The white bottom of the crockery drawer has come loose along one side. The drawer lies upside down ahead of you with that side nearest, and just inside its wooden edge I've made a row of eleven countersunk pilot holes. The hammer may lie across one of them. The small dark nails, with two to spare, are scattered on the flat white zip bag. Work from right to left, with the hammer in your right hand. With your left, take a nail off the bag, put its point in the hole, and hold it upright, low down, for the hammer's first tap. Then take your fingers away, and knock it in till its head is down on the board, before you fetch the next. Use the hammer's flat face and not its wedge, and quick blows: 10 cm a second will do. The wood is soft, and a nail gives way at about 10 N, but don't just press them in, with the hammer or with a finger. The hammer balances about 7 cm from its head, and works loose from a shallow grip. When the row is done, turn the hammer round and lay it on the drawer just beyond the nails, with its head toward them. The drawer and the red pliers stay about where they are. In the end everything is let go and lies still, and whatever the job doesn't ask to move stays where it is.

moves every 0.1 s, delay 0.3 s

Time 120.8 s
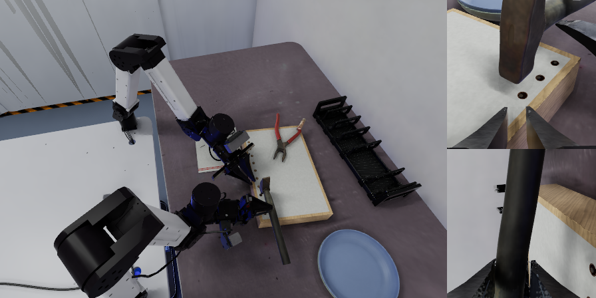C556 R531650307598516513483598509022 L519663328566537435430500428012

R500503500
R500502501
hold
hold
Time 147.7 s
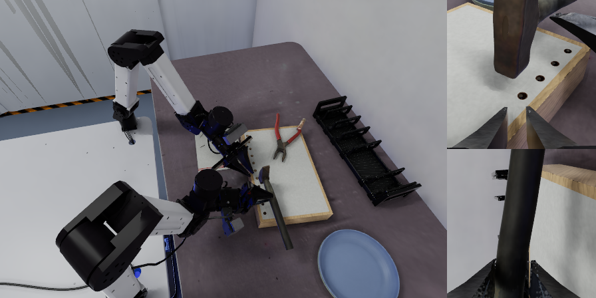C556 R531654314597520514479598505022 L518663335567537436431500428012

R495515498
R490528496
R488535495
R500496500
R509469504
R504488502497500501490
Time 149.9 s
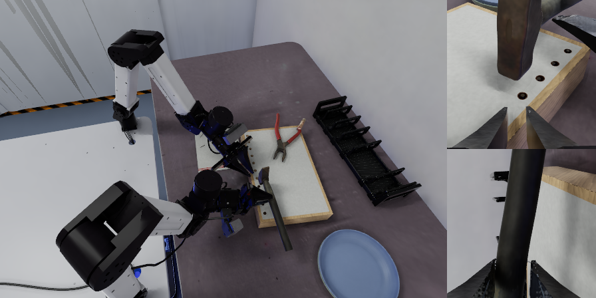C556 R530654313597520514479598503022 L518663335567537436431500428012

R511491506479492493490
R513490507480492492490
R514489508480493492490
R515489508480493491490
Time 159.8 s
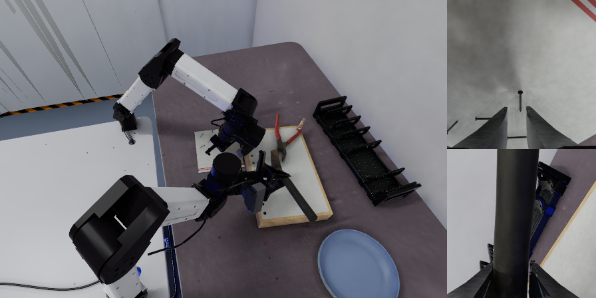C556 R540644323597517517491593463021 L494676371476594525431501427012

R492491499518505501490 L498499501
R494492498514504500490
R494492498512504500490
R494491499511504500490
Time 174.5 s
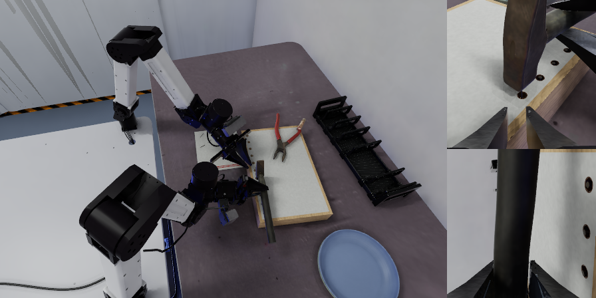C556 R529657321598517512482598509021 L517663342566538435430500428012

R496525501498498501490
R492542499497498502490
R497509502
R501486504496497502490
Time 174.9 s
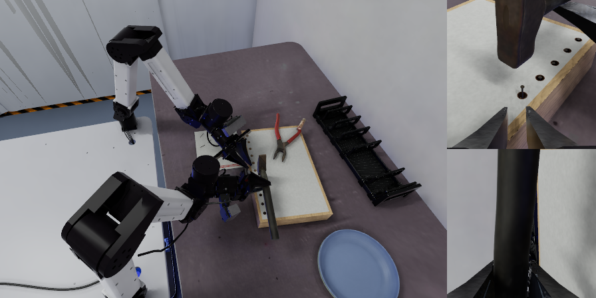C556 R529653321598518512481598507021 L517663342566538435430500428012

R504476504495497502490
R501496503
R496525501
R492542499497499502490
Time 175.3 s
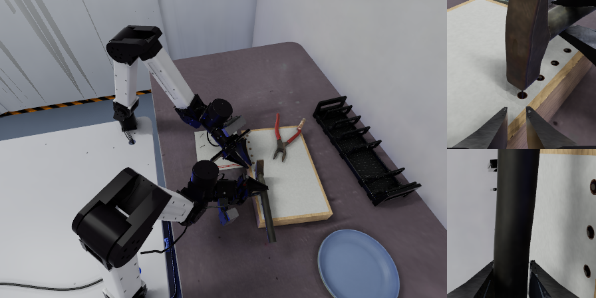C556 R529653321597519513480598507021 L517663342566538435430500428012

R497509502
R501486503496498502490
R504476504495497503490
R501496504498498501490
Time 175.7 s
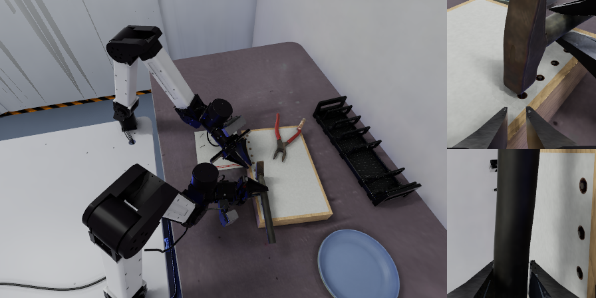C556 R529658321598517513482598509021 L517663342566538435430500428012

R496525501498498501490
R493539499497498502490
R495524500
R497507502496498502490
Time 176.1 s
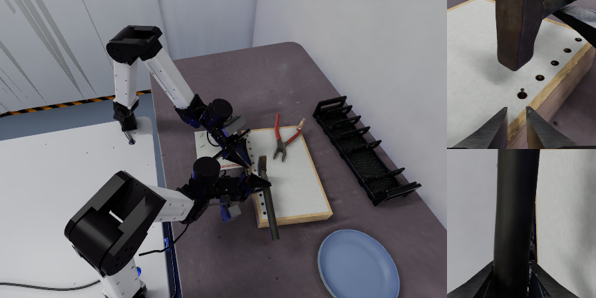C556 R529657321597519513480598506021 L517663342566538435430500428012

R498499502493498503490
R499496503493498503490
R501492504496498502490
R501491504
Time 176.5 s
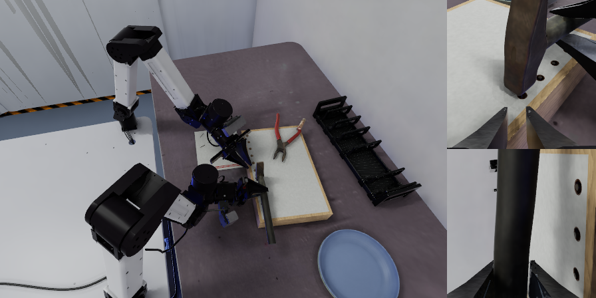C556 R529658321598517513482598509021 L517663342566538435430500428012

R501492504
R501493503
R501493503
R502492504
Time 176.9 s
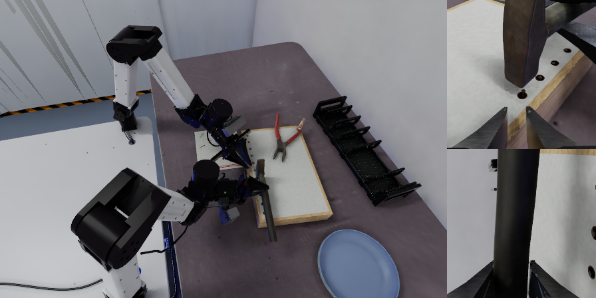C556 R529655321597519513480598506021 L517663342566538435430500428012

R502493504
R501495504
R500498503
R500500503
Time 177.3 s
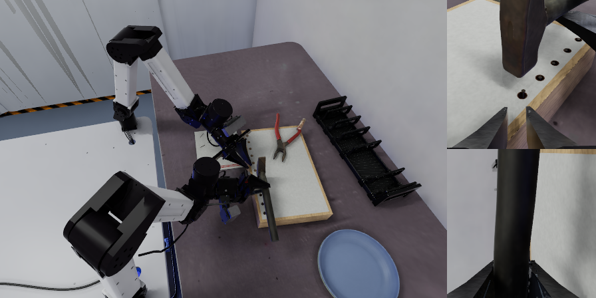C556 R530653321597520513480598505021 L517663342566538435430500428012

R500499503
R500499503
R500499503
R500499503
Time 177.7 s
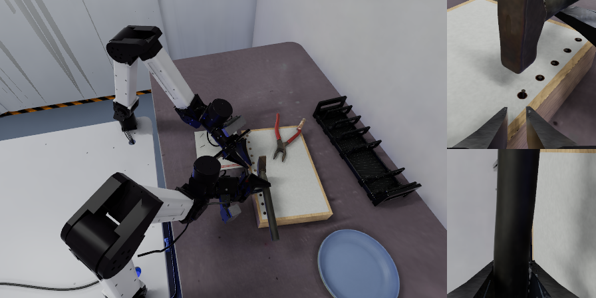C556 R530652321597520513479598505021 L517663342566538435430500428012

hold
hold
hold
hold
R497515499
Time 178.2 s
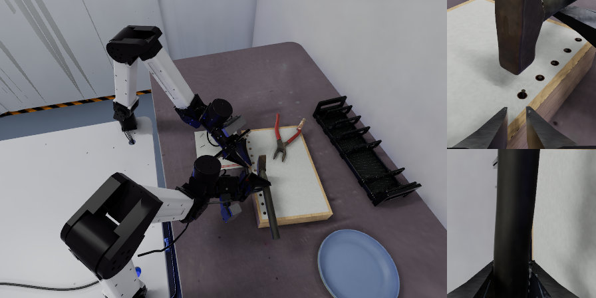C556 R530652322597520513479598504021 L517663342566538435430500428012

R494529497
R492539495
R499501497
R503471498
R501490497497500502490
R498521497
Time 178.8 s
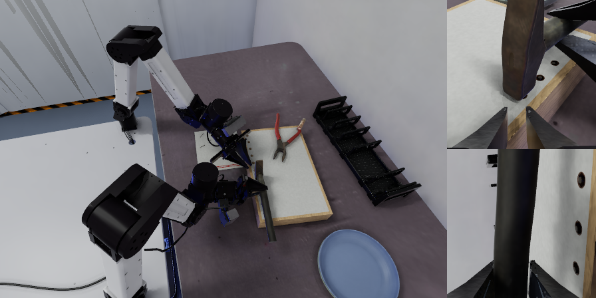C556 R528658322597518514480598507021 L517663342566538435430500428012

R494546495497500502490
R499506498
R503471500
R501490498497500501490
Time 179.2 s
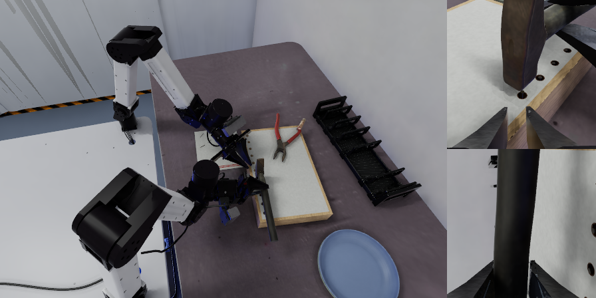C556 R529659321597518514481598507021 L517663342566538435430500428012

R498520498
R493545495497500502490
R498505497
R503471500
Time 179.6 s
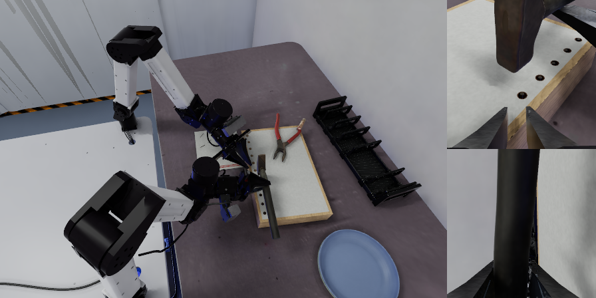C556 R529656322597519514480598505021 L517663342566538435430500428012

R501490498497500502490
R498521497
R494546495497500502490
R498506498
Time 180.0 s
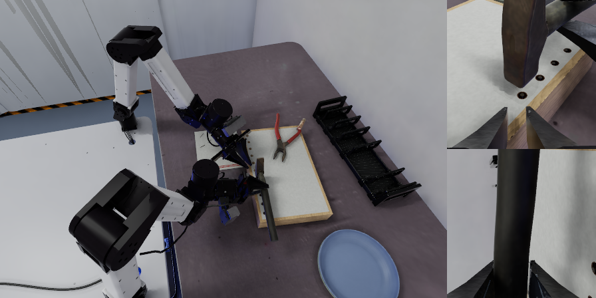C556 R529652322597517514482598508021 L517663342566538435430500428012

R502470500
R500490499497500502490
R498520498
R494543495497500503490
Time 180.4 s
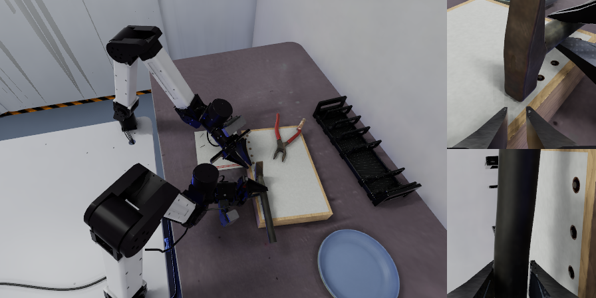C556 R529655321597519514480598505021 L517663342566538435430500428012

R495527495
R500493498
R503470500495499502490
R503475500497500501490
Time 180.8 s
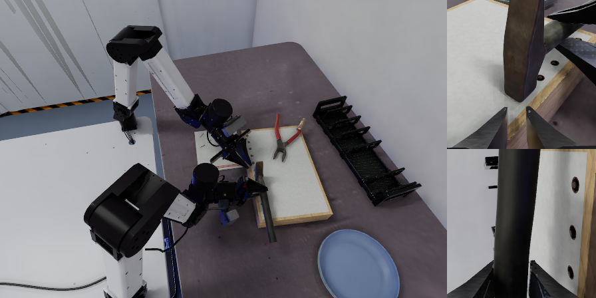C556 R529659322597518514481598508021 L517663342566538435430500428012

R502491499
R499508497497500502490
R499506497
R500505498
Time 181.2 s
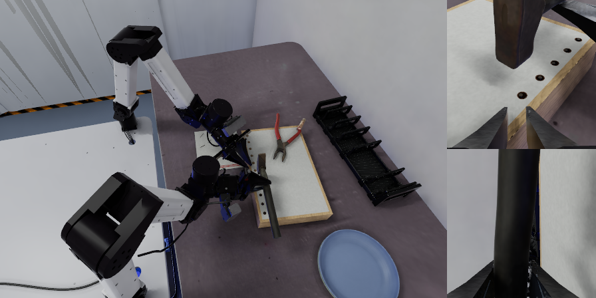C556 R530651322597518514481598507021 L517663342566538435430500428012

R500504498
R500503498
hold
hold
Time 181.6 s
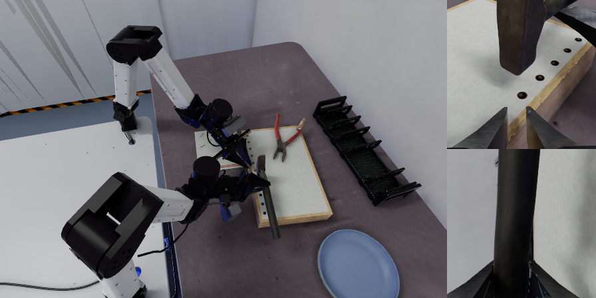C556 R529652322597519514480598505021 L517663342566538435430500428012

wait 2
R497514500
R495529499
R493537498
R502498501
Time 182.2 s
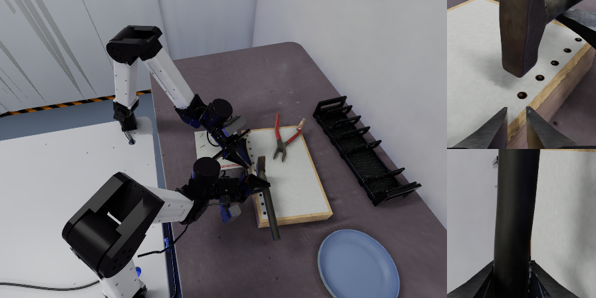C556 R529653321597519514480598505021 L517663342566538435430500428012

R508471504497500502490
R503490501497500502490
R495517498
R489538495497499502490
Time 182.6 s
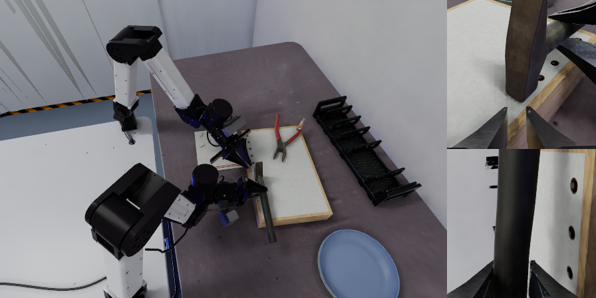C556 R530656322597519513480598505021 L517663342566538435430500428012

R493523497
R501493502497499502490
R508471505495499503490
R507475504497499502490
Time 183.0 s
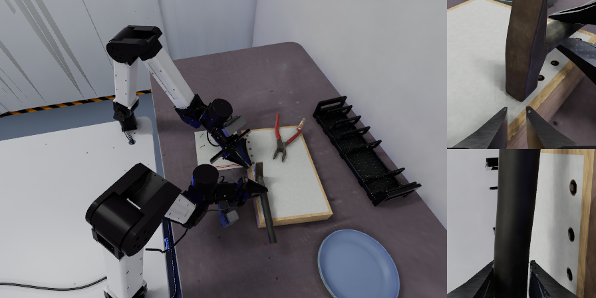C556 R529660321598517514482598509021 L517663342566538435430500428012

R504489502
R500504500497500502490
R500503500
hold
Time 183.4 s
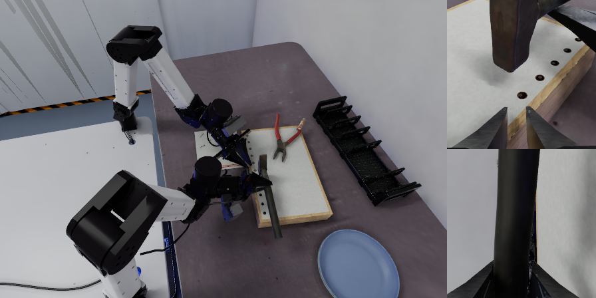C556 R531652322597518514481598506021 L517663342566538435430500428012

hold
hold
R499495504 L492499507501496506500
R497492507 L483498514501492511500
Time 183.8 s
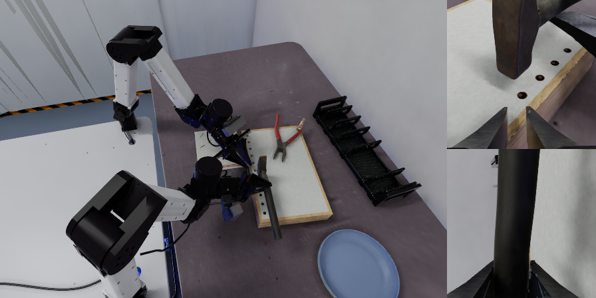C556 R530653322597520514479598504021 L517663342566538435430500428012

R496490509 L481501516502489516500
R496489508 L482507514503488520500
R497489507 L482508514503488521500
R497489507 L484506515503487520500
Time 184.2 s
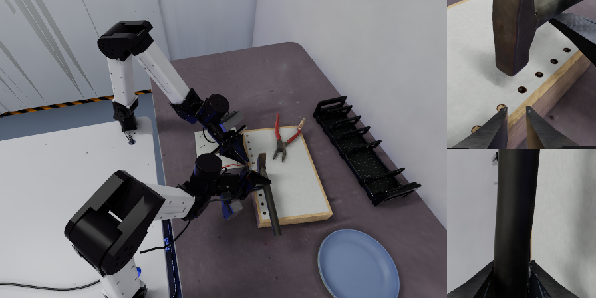C556 R530651325597520514479598503021 L513660346567545441436493423012

R498493504 L484505515503487520500
R499497501 L483505515503487520500
R499499499 L482505515503487519500
R500498499 L481505515503487519500
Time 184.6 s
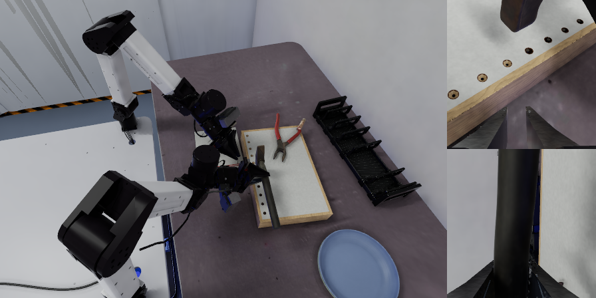C556 R529648328597520514479598503021 L507661350561563452452482414012

R500498499 L481505516503488519500
R500498499 L481504516503488519500
R500498499 L482505516503487520500
L482505517503487519500
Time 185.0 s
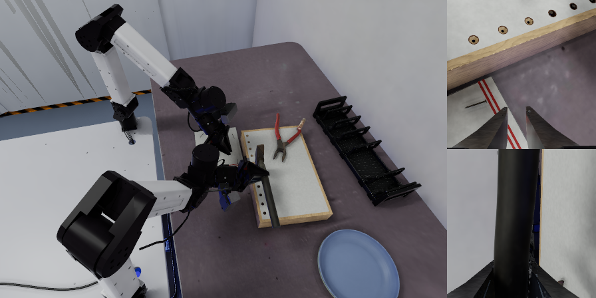C556 R529648328597520514479598503021 L501662355551578463471475408012

L482506517503487519500
L482506516503487519500
L482506516504487519500
L482507516504487520500
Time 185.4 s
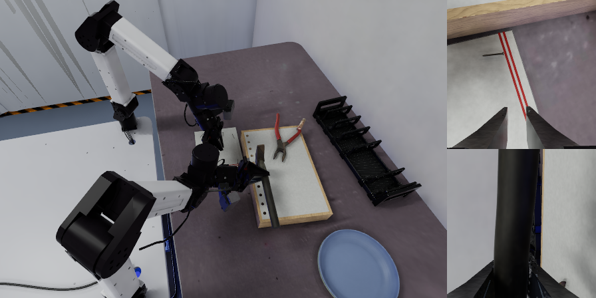C556 R529648327597520513479598504021 L495663359538588470488473405012

L483507515504487520500
L483507514503487519500
L483507513503488519500
L484507512503488519500
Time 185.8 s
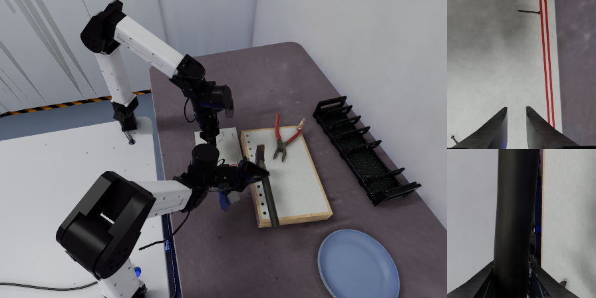C556 R529648327597520513479598504021 L490665364519596478510476404012

L484507511503488520500
L485507510503488520500
L486508509503488520500
L486508509503488519500
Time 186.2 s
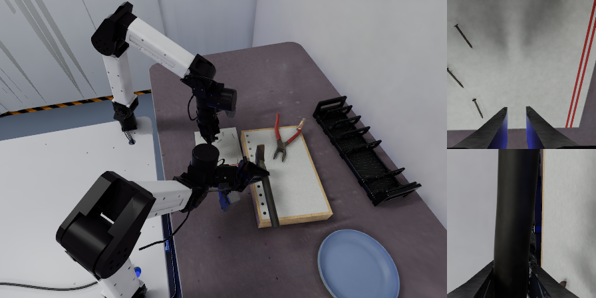C556 R529648327597520513479598504021 L485667368499598483530484406012

L490505506502492513500
L492505504501495508500
L494506503501497506500
L494507504502497506500
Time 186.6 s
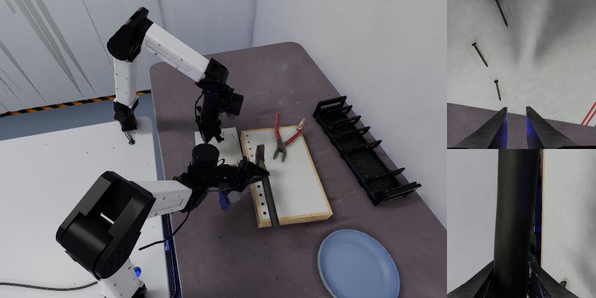C556 R529648327597520513479598504021 L482671371480597484545495411012

L494507504502497507500
L494507504501497506500
L494507504501497506500
L494504504501498505500
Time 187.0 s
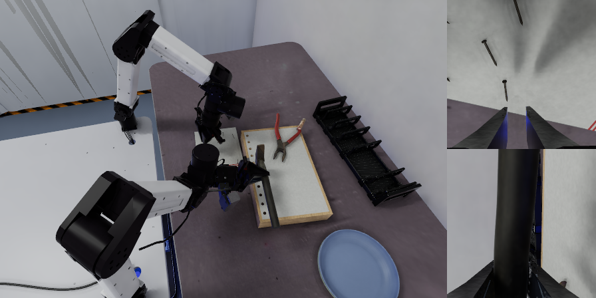C556 R529648327597520513479598504021 L480673372473595484550499413012

L495502503501499504500
L496500503
L496500502
L496500502
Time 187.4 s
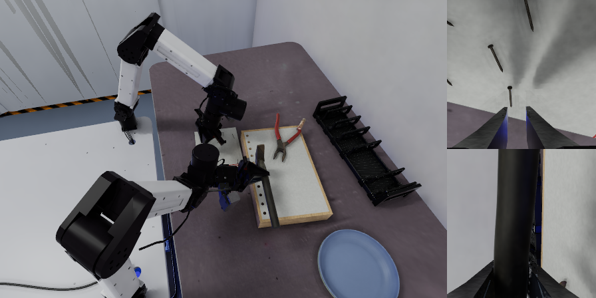C556 R529648327597520513479598504021 L480675372470594483552501415012

L496500502
L497500502
L498500502
hold
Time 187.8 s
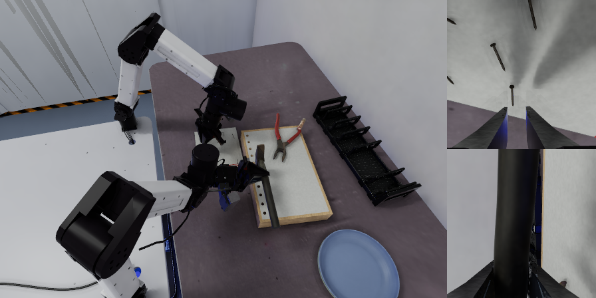C556 R529648327597520513479598504021 L479675372469594483552502415012

hold
hold
L500507500
L500513499501499500500
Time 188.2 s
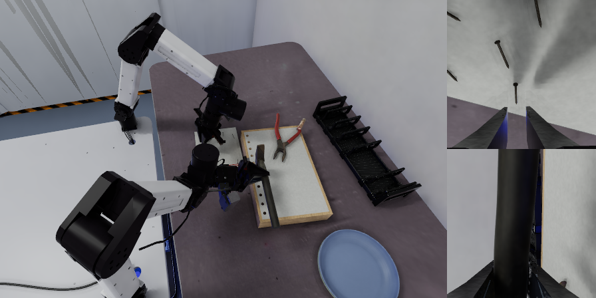C556 R529648327597520513479598504021 L479675373469593483553502415012

L499516499
L499514500
L500508500
L500505500
L500505500500500499488
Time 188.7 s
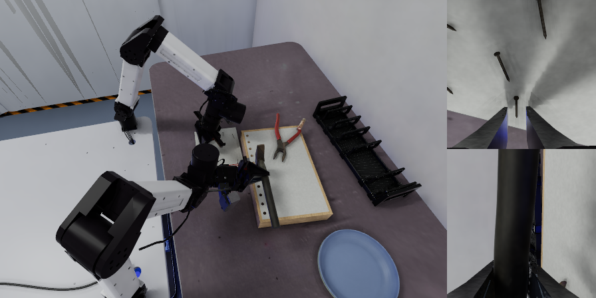C556 R529648327597520513479598504021 L478679373468593483553503416012

L500505500500500499488
L500505501
L500505501
L500505501
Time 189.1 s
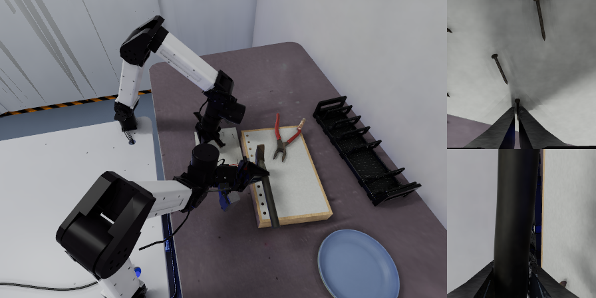C556 R529648327597520513479598504021 L478679372469593482554502416002

L500505501
L504491499500503495500
L508478497500506491500
L510477495499510486500
L510483495499512483500
L511489495499513482500
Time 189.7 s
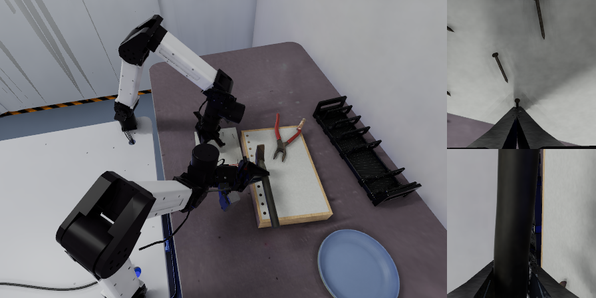C556 R529648327597520513479598504021 L479677372471594483553500415000

L513491494499513481500
L515491492498513480500
L516491491498514480500
L518491491498514480500
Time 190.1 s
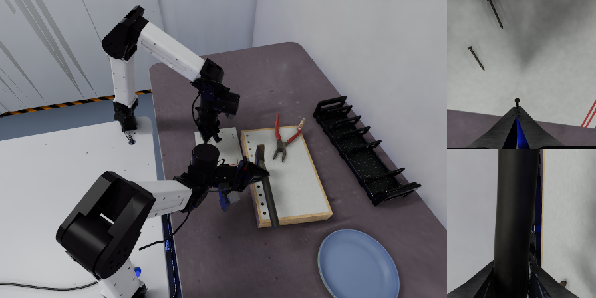C556 R529648327597520513479598504021 L482670370489598484540489409000

L518492491498513480500
L519492490498513480500
L520491488499513479500
L521492488499514479500
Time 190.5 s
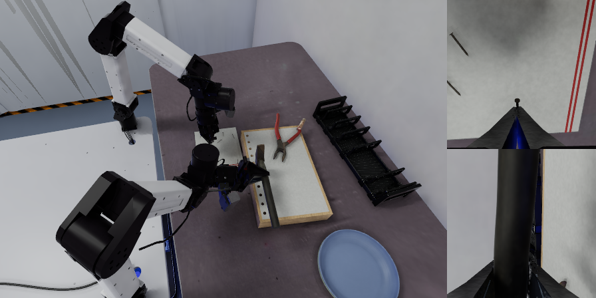C556 R529648327597520513479598504021 L487667367511597480519478404000

L522491488498514479500
L522491487498513479500
L522491486498513478500
L522491485497514478500
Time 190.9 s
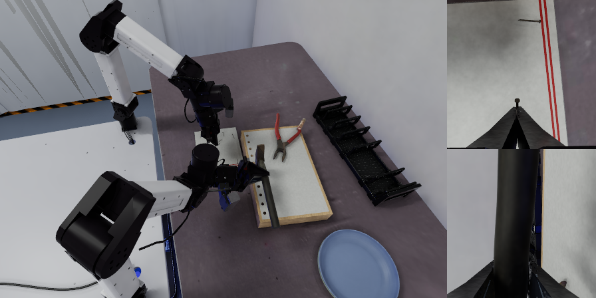C556 R529648327597520513479598504021 L493665364530592475499474403000

L522491484497514478500
L522490484497514478500
L522490484497514478500
L521491484497514478500
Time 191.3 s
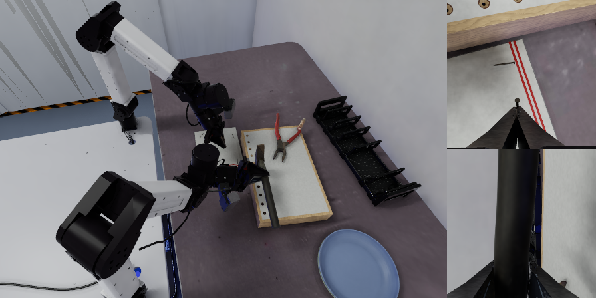C556 R529648327597520513479598504021 L499664360545584469481475405000

L521491485497514478500
L520491485497514478500
L519491485497514478500
L517491486497514478500
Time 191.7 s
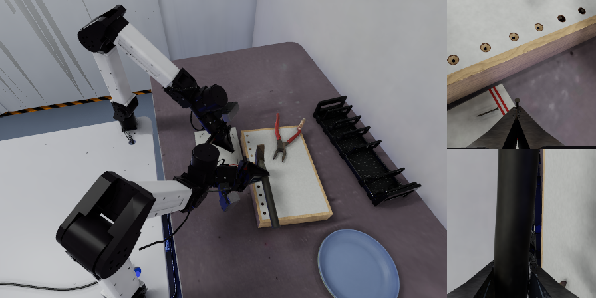C556 R529648327597520513479598504021 L506663355558569457459480411000

L517491486497514477500
L517492485497514477500
L517492485497514478500
L511492489498510484500
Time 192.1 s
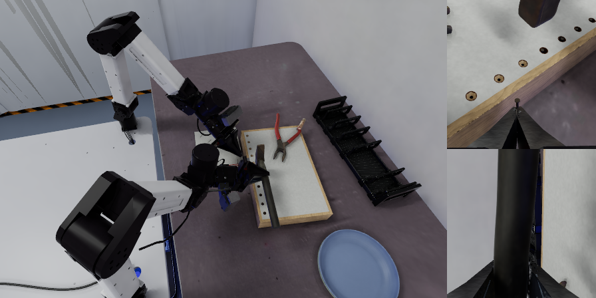C556 R529648327597520513479598504021 L513663351565553445442489420000

L509492490499505490500
L509493489499503494500
L509496489499502496500
L507497491500502496500
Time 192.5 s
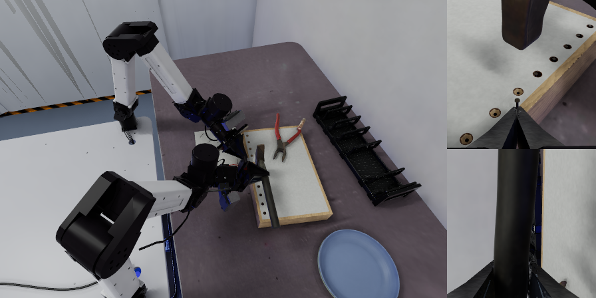C556 R529648327597520513479598504021 L517663348566541437432497427000

L507496492500501496500
L507496492499501496500
L507496492499501496500
L507496492499501497500
